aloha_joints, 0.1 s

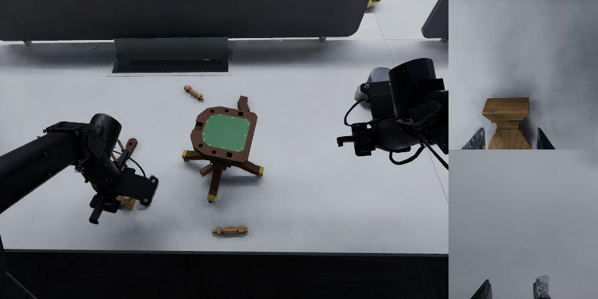R joints 6 84 74 -53 -1 -1, 360 -271 166, 42 5 -91, 9 -100 -1, 32. L joints -8 101 67 -55 1 98, 309 258 31, -1 -3 -100, -97 26 0, 36. Camera 4 4 707, 54 2 -84, -1 -100 -3
[-0.146, 1.758, 1.172, -0.955, 0.025, 1.709, 0.41, 0.103, 1.468, 1.298, -0.918, -0.015, -0.011, 0.36]

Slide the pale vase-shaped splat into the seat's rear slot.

[-0.149, 1.770, 1.147, -0.915, 0.024, 1.698, 0.41, 0.103, 1.468, 1.298, -0.918, -0.015, -0.011, 0.37]
